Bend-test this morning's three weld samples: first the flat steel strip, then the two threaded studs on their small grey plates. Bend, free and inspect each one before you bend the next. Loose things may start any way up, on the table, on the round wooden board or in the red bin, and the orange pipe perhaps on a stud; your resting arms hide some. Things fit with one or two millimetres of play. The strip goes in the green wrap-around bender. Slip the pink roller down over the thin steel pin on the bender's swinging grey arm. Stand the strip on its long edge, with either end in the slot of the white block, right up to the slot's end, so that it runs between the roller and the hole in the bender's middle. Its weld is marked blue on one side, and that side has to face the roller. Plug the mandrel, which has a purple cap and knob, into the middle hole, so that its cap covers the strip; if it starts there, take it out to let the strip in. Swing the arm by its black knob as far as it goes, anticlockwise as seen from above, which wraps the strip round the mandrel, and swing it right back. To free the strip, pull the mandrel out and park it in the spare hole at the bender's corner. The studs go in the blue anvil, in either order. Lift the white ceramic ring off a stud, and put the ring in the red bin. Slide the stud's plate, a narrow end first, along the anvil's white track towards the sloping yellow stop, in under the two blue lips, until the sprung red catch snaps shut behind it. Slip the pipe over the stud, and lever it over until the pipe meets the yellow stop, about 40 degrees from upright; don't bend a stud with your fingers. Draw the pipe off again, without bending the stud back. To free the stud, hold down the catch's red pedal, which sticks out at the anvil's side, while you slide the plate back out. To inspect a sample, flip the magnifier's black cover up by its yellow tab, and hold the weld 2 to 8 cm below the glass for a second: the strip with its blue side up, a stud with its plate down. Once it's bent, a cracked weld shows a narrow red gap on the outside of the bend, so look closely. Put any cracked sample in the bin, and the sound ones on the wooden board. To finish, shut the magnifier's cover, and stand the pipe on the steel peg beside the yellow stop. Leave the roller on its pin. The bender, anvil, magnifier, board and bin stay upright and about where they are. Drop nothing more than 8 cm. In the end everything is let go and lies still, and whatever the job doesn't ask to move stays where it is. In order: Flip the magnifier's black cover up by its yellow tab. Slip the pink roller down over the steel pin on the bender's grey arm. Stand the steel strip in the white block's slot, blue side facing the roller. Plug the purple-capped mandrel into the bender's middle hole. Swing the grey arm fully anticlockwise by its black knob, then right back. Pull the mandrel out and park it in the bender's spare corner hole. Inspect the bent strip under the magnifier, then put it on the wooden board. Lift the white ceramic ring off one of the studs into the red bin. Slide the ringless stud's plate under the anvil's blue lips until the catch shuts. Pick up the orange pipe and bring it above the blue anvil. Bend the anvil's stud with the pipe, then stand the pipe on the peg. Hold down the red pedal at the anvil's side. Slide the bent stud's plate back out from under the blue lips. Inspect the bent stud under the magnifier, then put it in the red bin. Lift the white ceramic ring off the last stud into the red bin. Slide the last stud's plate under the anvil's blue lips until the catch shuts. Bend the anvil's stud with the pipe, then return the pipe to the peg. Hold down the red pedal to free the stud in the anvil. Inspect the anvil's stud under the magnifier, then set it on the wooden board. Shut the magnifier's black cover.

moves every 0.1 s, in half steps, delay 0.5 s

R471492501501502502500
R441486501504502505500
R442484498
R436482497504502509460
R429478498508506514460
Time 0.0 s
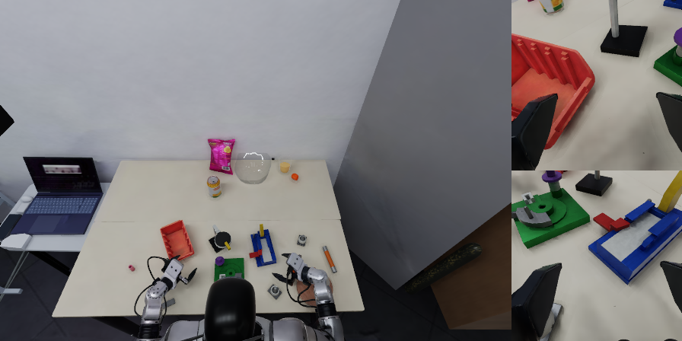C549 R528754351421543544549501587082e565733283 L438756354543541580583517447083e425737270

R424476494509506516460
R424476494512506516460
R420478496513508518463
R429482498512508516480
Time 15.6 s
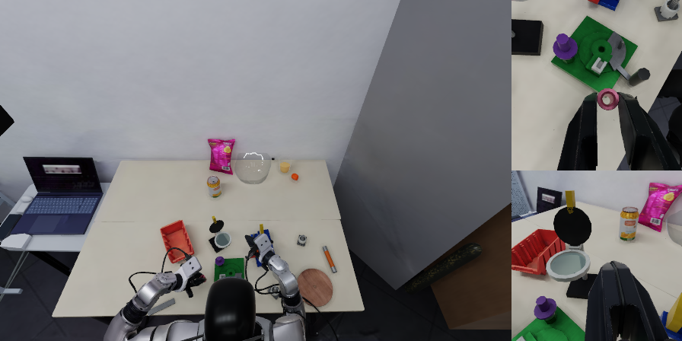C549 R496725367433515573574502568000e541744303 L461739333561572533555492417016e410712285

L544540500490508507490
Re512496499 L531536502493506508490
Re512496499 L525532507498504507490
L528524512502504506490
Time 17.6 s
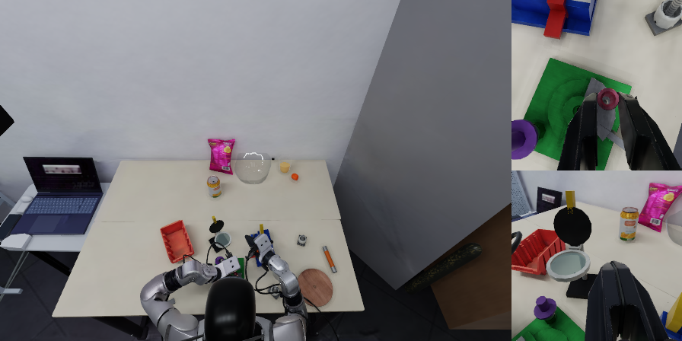C549 R496724367433515573574502568000e543744303 L488753340559577524539500408016e424719314

hold
hold
L498506497
L495510496
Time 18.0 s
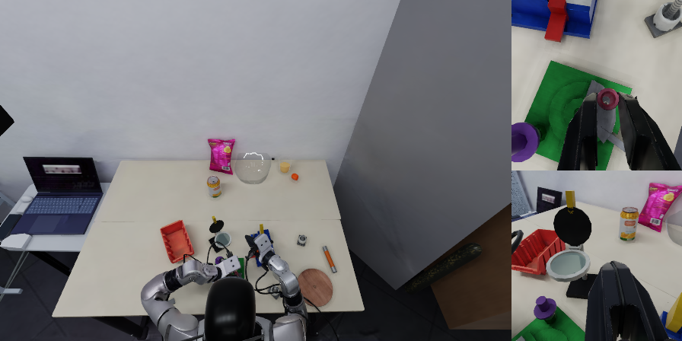C549 R496724367433515573574502568000e543744303 L488752340559577524538500408016e424719314

L494510499
L494510499500498500490
L494512499
L494514499
L496514501
L498516501
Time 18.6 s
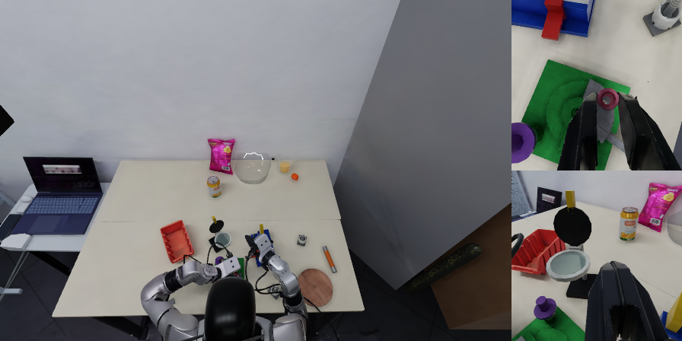C549 R496724367433515573574502568000e543744303 L488753340559577524538499408016e424720314

L498516501
L501516502
L502518499
L500516500
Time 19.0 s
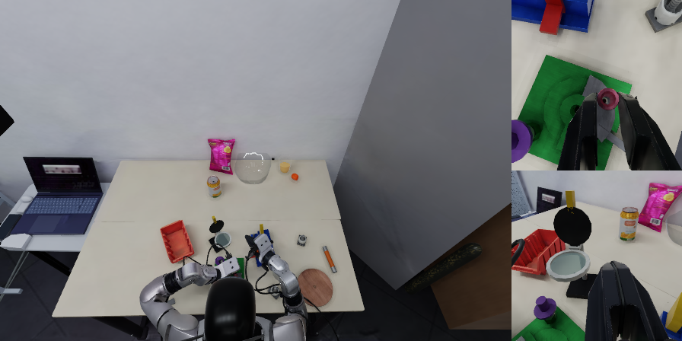C549 R496724367433515573574502568000e543744303 L488755340559577524539499408016e423721313

L500514500
L500516500
L500514500
L500508500
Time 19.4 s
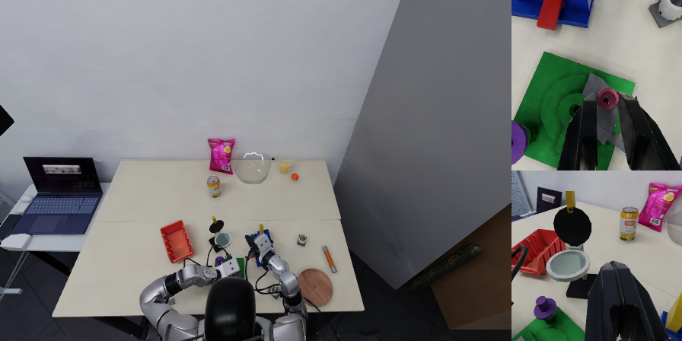C549 R496724367433515573574502568000e543744303 L488758340559577524539499408016e423722312

L502504499
L500504497
L500504497
L500504497
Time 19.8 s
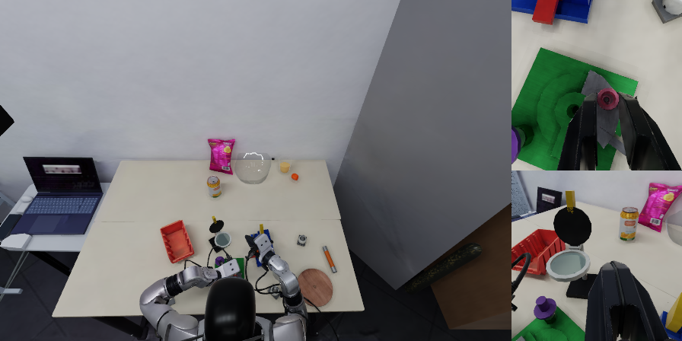C549 R496724367433515573574502568000e543744303 L487761340559577524539499408016e423723311

L500504497
L500504497
L498502497
L498502497
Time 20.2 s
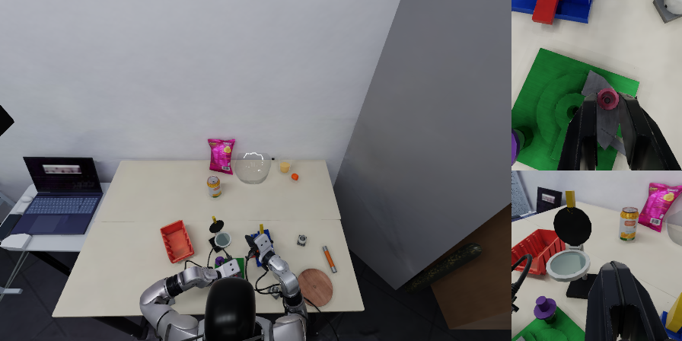C549 R496724367433515573574502568000e543744303 L488761340559577524539499408016e423723311

L498502497
L498502497
L498502497
hold
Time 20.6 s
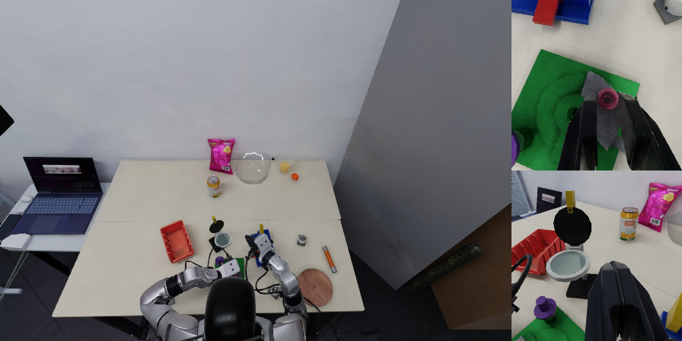C549 R496724367433515573574502568000e543744303 L488761340560576525539500408016e423723311

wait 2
L499502498500502500515
L499502498500502500515
L500500500500500500512
L505488514505498496500
L491470504
L476456495
L474454492499498488500
L481460494495494479500
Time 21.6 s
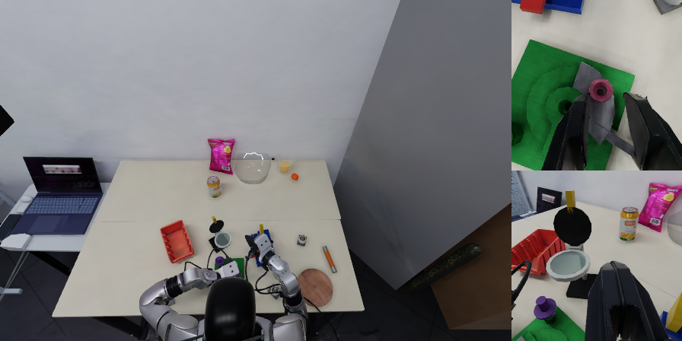C549 R496724367433515573574502568000e543744303 L487762338559578522538497408029e422723310

L485466506491488467500
L485466516492484461500
L474466529497482458500
L462466536500480460500
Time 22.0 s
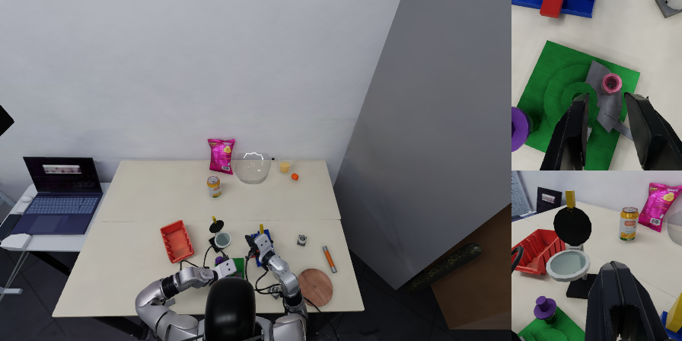C549 R496724367433515573574502568000e543744303 L484758339559577525540499408029e420721308

L444464539507478462515
L434460541511478465515
L448466533514484475508
L442468530516486481500
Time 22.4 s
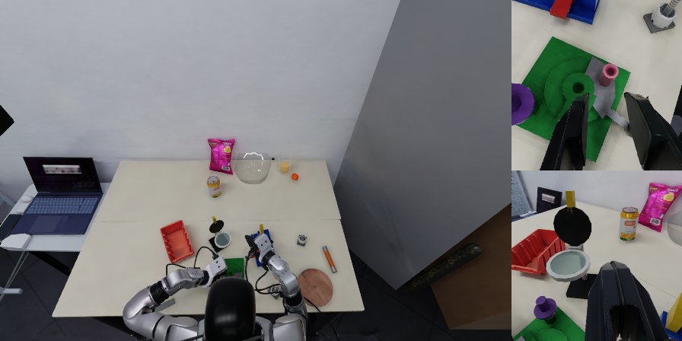C549 R496724367433515573574502568000e543744303 L479754339571566524546482413029e414717298

L432474522517486485500
L417476521518484487500
L416474517523486491500
L413480509524488495500
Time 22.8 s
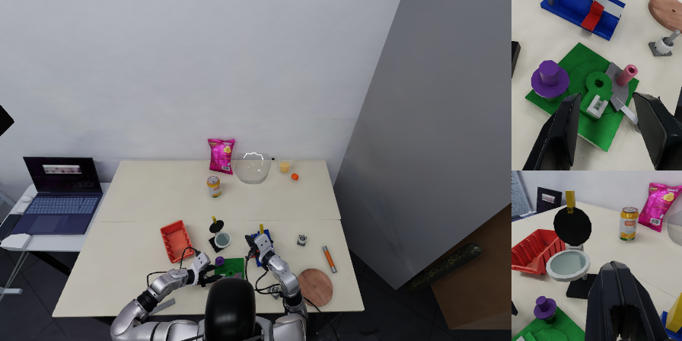C549 R496724367433515573574502568000e543744303 L469750344579550535553473420044e411715288

L412482505523490498500
L443484507517494500500
L442490498515496504500
L433496487515498507500
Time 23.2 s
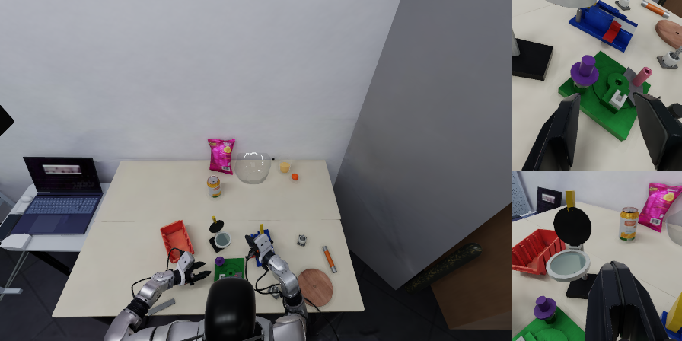C549 R496724367433515573574502568000e543744303 L459748345580541544557472423044e410713282

L417500481517494510500
L443498490513496508500
L446502480511500512500
L440508469510502517500
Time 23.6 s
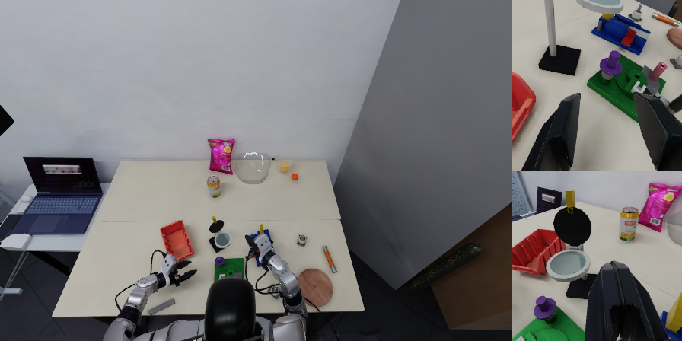C549 R496724367433515573574502568000e543744303 L446746346578534552560479423044e410713277

L426514460511502522500
L449508475509502516500
L455516466504506519500
L456526450499512523500
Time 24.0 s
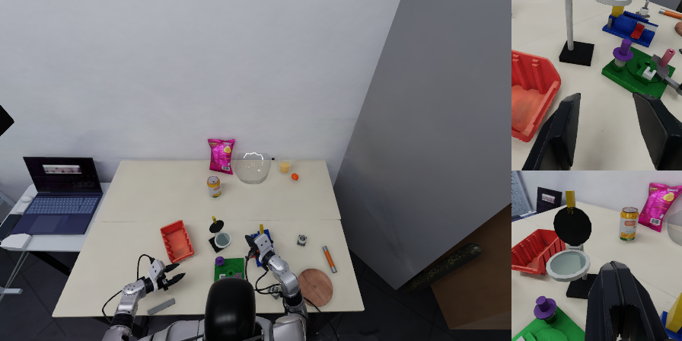C549 R496724367433515573574502568000e543744303 L435746343576533556562488423044e411713273

L455528446499512526500
L467528448493514525500
L477530452489514523500
L484528457487514519500
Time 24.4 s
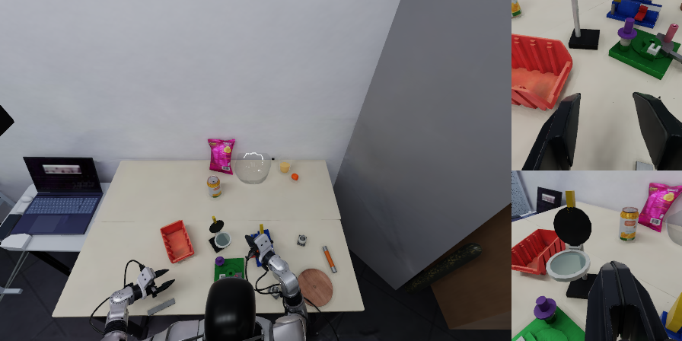C549 R496724367433515573574502568000e543744303 L426749337574538556561498421044e411714271

L486520468491510514500
L492518471491508511500
L496518474490508510500
L497516475489508508500
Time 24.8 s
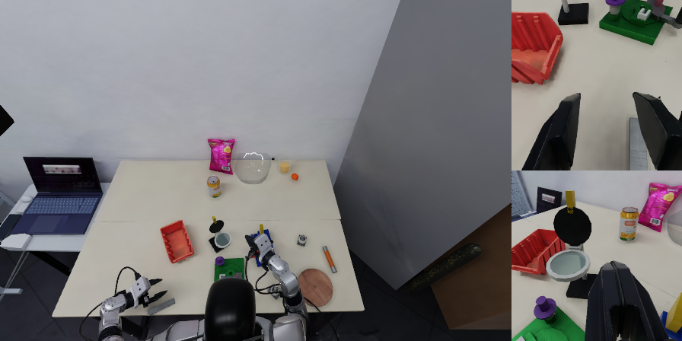C549 R496724367433515573574502568000e543744303 L420753329572548550555504417044e412714269

L499514478490508507500
L499514478490506507500
L497514480490506507500
L497514480489506505500e496482508
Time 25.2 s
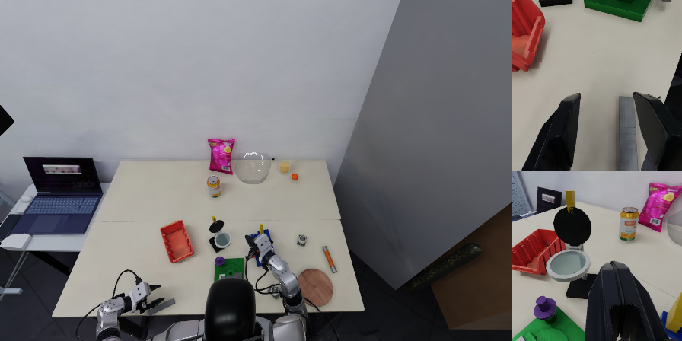C549 R496724367433515573574502568000e543744303 L419757324571557542549504413044e412713269

L497510485492506503500e494482509
L497506490
L495502494
L495500496
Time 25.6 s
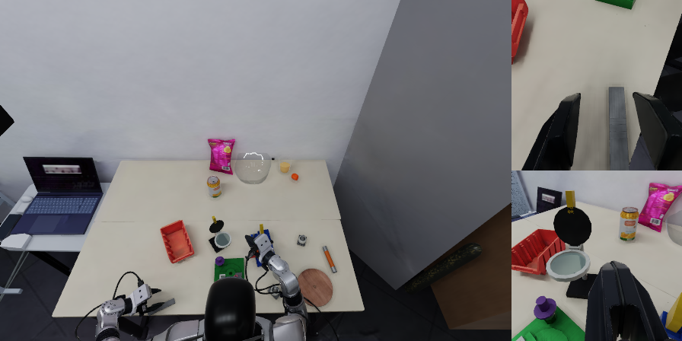C549 R496724367433515573574502568000e543744303 L419759321571561536545502410044e411711269

L495500496
L495500496
hold
hold
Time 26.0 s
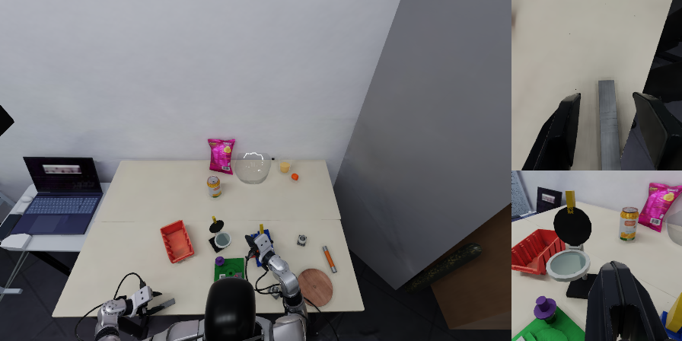C549 R496724367433515573574502568000e543744303 L420760319571563531541499409044e411710270

hold
hold
hold
L499506498
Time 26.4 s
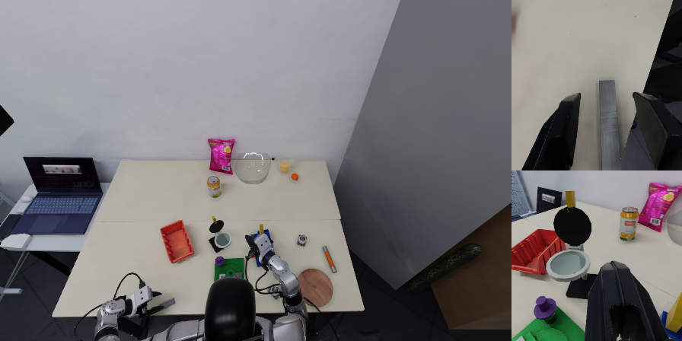C549 R496724367433515573574502568000e543744303 L419760319571563532542499409044e411710270

L498512497
L498516494
L499520491500500503500
L499522491
L498520494
L498520494
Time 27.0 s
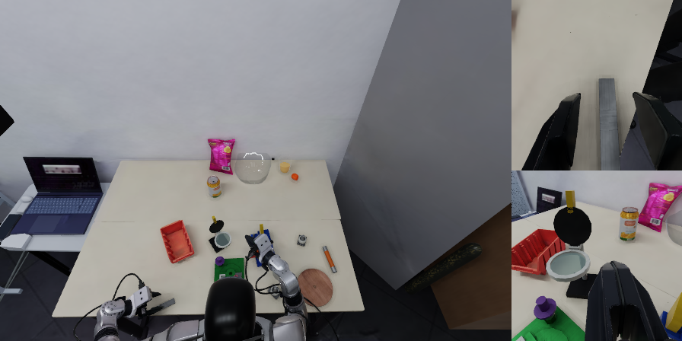C549 R496724367433515573574502568000e543744303 L419760319571563532542499409044e411710270

L499518491
L500518493
L500518493e500504507
L502520493e499504508
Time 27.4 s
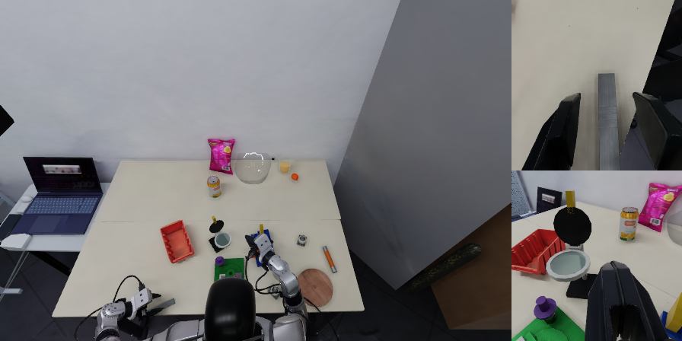C549 R496724367433515573574502568000e543744303 L419763318570563534543500410044e411712270

L501520494
L502514499
L502516499
L504518495
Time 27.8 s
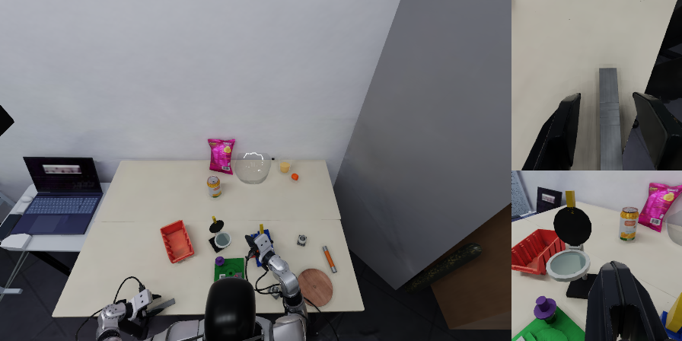C549 R496724367433515573574502568000e543744303 L418766318570563533543500410044e412714271

L504520495
L502518493
L502516496
L502514496
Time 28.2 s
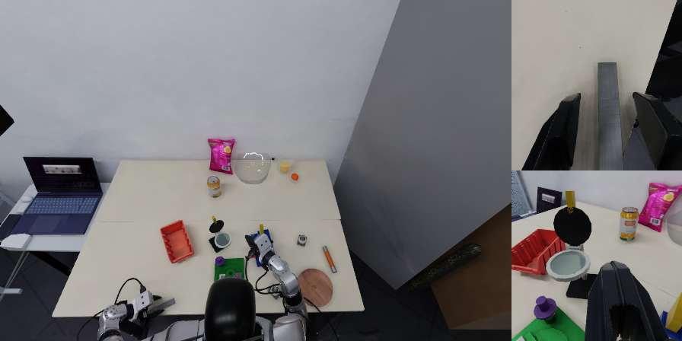C549 R496724367433515573574502568000e543744303 L418768318570563534543500410044e412716272

L504514495
L502512493496502501460
L504508495497502500460
L504506495497502500471
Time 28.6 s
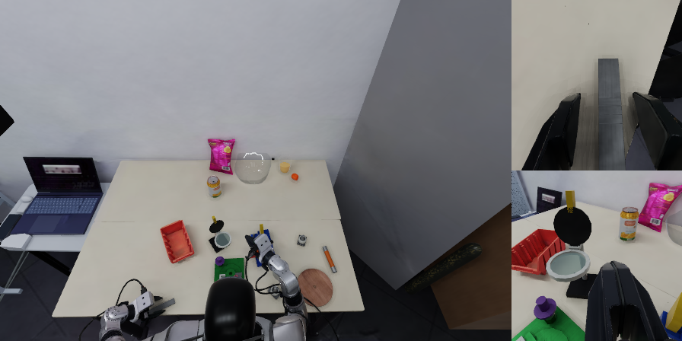C549 R496724367433515573574502568000e543744303 L418771318570563534544501410044e412718272

L502506496498502501482
L502506496498500501482
L504506495498502501482
L503504498
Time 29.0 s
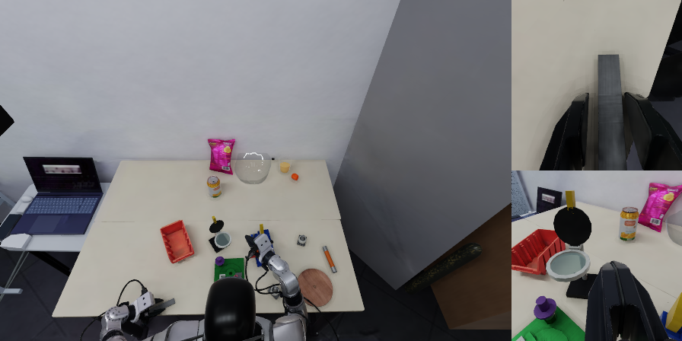C549 R496724367433515573574502568000e543744303 L418772318570563534543500410025e412719273

L500500500
L500500500500500500490
L500498500
hold
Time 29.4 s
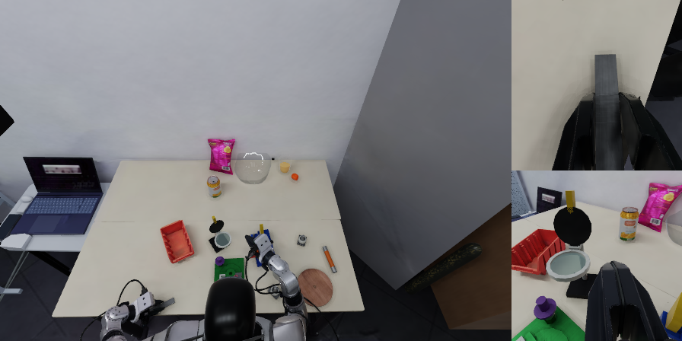C549 R496724367433515573574502568000e543744303 L418772318570563534543501410020e412719273

R499504491509492491500 L500478500
R496510481518482484500 L500458500
R494512475523474478525 L508452514502492489490
R493508473526472478525 L515456531506484478490
R494506472526472478517 L529464543502480469490
R497508472526472478500 L540468545497480465490
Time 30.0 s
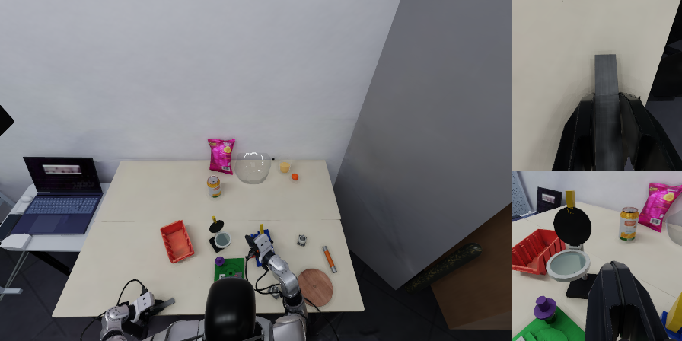C549 R496725367433515572573501568000e544743303 L418772317570564533543500410020e412718272

R498508474525476479500 L556470546491484464490
R499508476523478481500 L565470549490488465490
R500504483519482486500 L560474541492492471490
R501504484517484485500 L562474537489496475490
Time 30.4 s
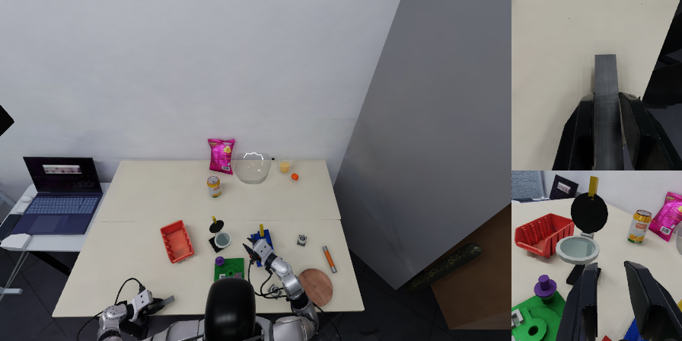C549 R496728362424516563561484577023e552741299 L419766319572559536547496412020e411714271

R501506484517484485500 L566474536486500478490
R504508482517484485500 L574470540485502479490
R503508483517482485500 L578472535483504480490
R503508483518482484500 L577472531481506481490
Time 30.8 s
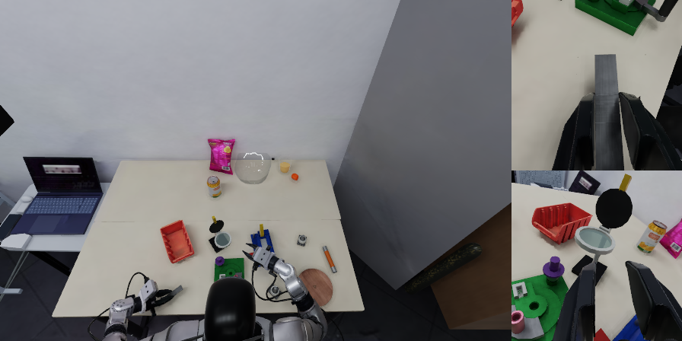C549 R495730357416517552544465583024e557739296 L430761327580545540553480418020e411713273

R501508484518484484500 L578472529481508484490
R501508484518484484500 L579472527479510488490
R499510486517484483500 L580472521479512491490
R499510486517482483500 L579472519477514492490
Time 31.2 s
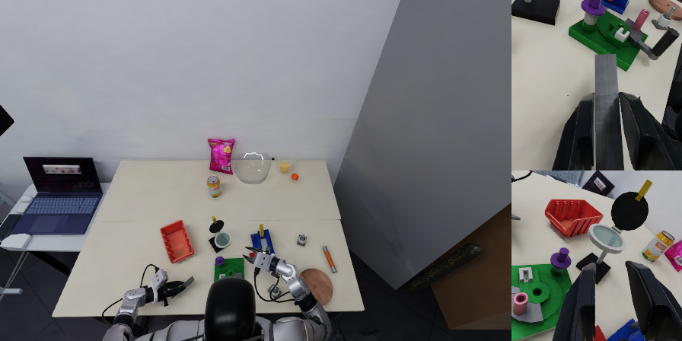C549 R495731354413520546534456583024e559737295 L440757333584540537550469419020e410713276

R498510487518482484500 L578472515475516496490
R496508488518482484500 L574474510473518497490
R497508490517484485500 L564478506476518501490
R499504496512490489500 L543486501483512500490
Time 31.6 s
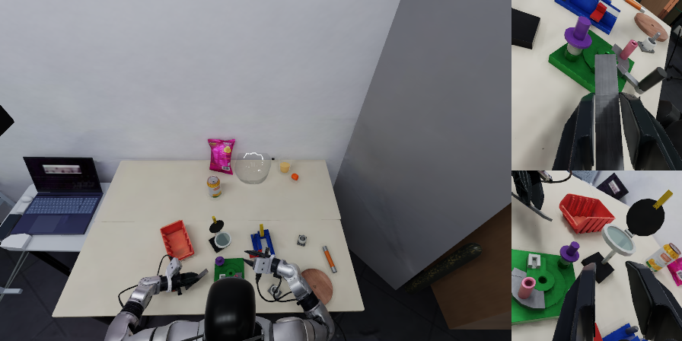C549 R495733350410524537518444581024e561736295 L455752339589537527543455421020e411714285

R498506497512490489500 L533486501485512503490
R496506495513490491500 L531482502486512505490
R496506495513490488500 L532478504488514504490
R498504497512492489500 L526484501488512504490
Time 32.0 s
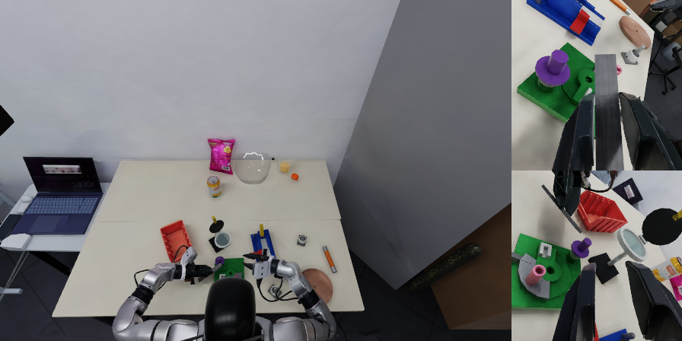C549 R494735347409529530505437577024e562734296 L466748342591538515535446424020e412716293

R498502501510492493500 L521486502492510503490
R497504500510490493500 L517484500492512506490
R494506499512490489500 L514480499491514509490
R490506497513488488500 L516480501491514511490
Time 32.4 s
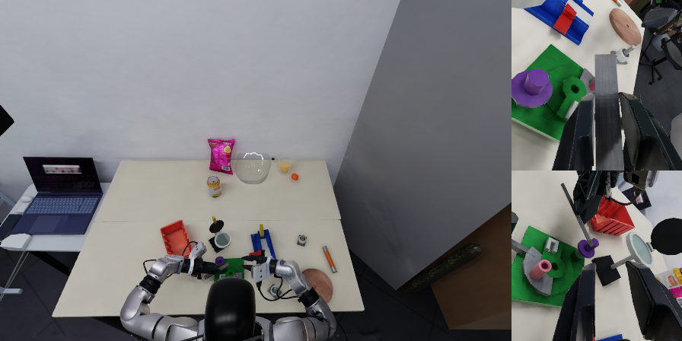C549 R493737345409533524494431572024e562734297 L473746343590543503531439427020e415716302

R490508497513488488500 L513484501491514511490
R496504501510492493500 L508488501495510506490
R500500503505498496500 L504492502498506504490
R501496504 L504492502
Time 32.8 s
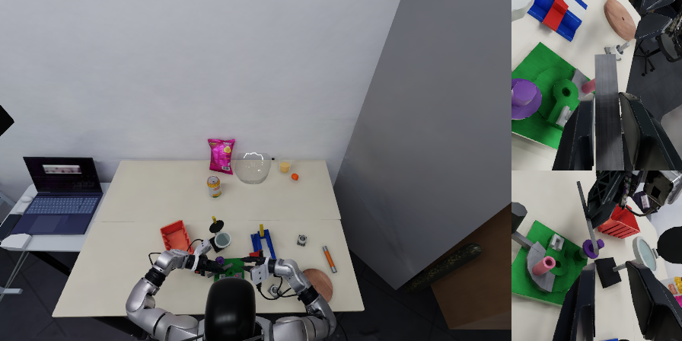C549 R492738344409537520486428568024e562733299 L476744343589546494529436429020e417715307

R501494504 L505488504
R501494504 L505486504506502498490
R501494504 L505486504506502498490
R501494504 L505488504
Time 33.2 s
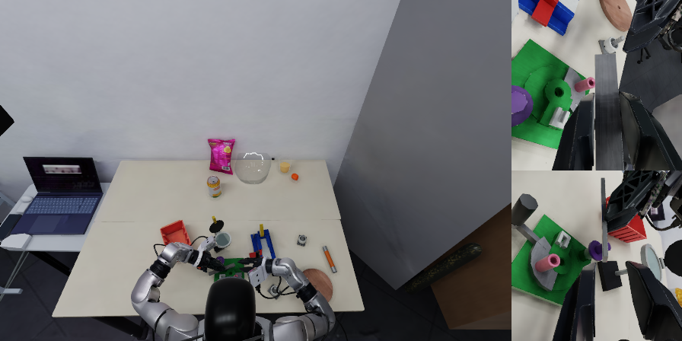C549 R491740344410541517478426563024e562732301 L476743343585550487529433432020e420713312

R501496504 L502492503
L501496502
hold
hold
